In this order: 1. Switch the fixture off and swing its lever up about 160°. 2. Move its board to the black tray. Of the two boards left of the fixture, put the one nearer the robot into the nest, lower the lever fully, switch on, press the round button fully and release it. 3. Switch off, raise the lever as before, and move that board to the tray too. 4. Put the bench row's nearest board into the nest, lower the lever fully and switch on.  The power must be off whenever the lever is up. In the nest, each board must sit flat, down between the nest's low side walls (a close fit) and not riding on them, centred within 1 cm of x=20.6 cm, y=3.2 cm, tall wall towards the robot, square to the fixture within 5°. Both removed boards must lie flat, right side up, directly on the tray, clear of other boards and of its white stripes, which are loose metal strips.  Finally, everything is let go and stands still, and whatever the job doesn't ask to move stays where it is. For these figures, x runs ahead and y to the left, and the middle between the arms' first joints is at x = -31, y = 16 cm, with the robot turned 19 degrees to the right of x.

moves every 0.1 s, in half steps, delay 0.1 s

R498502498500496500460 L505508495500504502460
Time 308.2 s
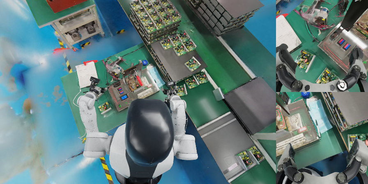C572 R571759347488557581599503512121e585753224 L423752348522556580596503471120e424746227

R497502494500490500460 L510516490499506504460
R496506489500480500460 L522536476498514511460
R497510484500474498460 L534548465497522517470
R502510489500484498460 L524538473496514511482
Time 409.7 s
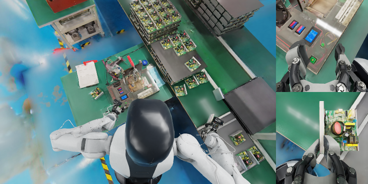C572 R666775267539566563585500447008e622670183 L468781311539551577589500455059e382707235

R533500458500518498493 L500504498
R531502458500516498493e493494493 L498504498
R536502449502520500493e490496492
R546506431500526498493
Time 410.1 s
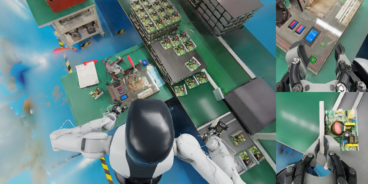C572 R671775260547566559578501437008e619670180 L468781311539551577589500455059e382707235

R532504452500516498493
R529502458500516498493
R535502447500520500493
R546504431500526498493
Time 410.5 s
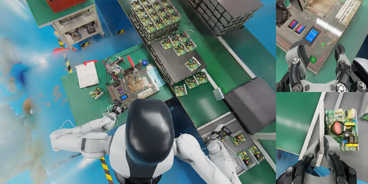C572 R678776249554566552569500428008e617670178 L468782311539551577589500455059e382707235

R532502454500516498493
R529506458500516498493
R536508449502520500493
R545510433500526498493
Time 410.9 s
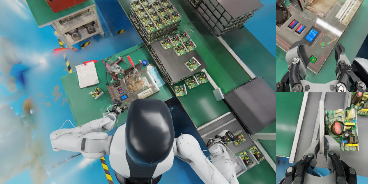C572 R684777239561566544559500419008e615672176 L468782311539551577589500455059e382707235

R530506454500516498493
R521528470500512500493
R521546470502512500493
R523552467500512500493
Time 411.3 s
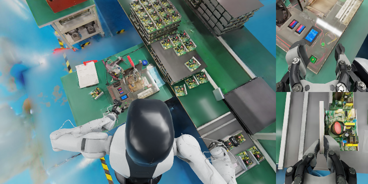C572 R690781230566565537548500412008e614675175 L468782311539551577589500455059e382707235

R515536481500508500493
R507532495
R504532499
R502530500
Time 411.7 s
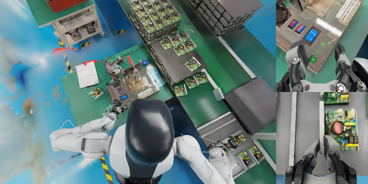C572 R692789226568565533544500410008e616681175 L468782311539551577589500455059e382707235

R502524502
R502520502
R502516502
R502514502
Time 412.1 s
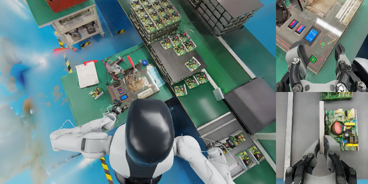C572 R692794226568566533544500410008e617685176 L468782311539551577589500455059e382707235

R502512502
R502514502
R502512502
R502506502
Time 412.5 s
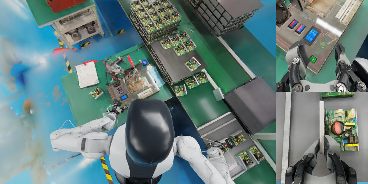C572 R692796226568565533544500410008e618687177 L468782311539551577589500455059e382707235

R500504502
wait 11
R498502498500500500525
R498502498500500500525
R491490496500500500520
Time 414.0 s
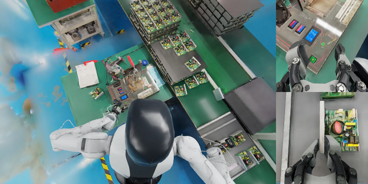C572 R692796227568565534544500410027e617687177 L468782311539551577589500455059e382707235

R486478492
R472450481
R459428475
R458434502498490500500
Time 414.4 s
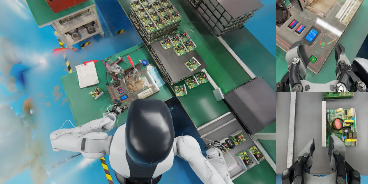C572 R687788225568565534544501410031e615681175 L468782311539551577589500455059e382707235

R461452531496482501500
R464464547496480501500
R471476552498480500500
R476488561498478502500
